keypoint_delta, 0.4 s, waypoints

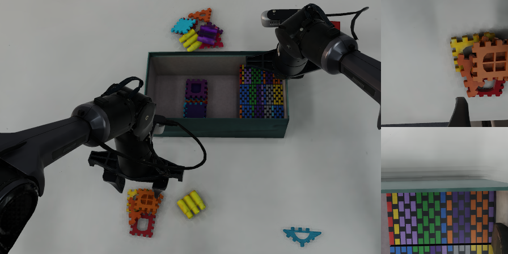R 130 779 457, 1 97 24, 100 0 -5, 2. L -160 766 217, -11 96 -25, 98 7 -18, 61. Camera 856, -8 91 40, 100 8 0

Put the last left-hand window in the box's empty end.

R500500500505500499496500500 L498561484512505520501505509
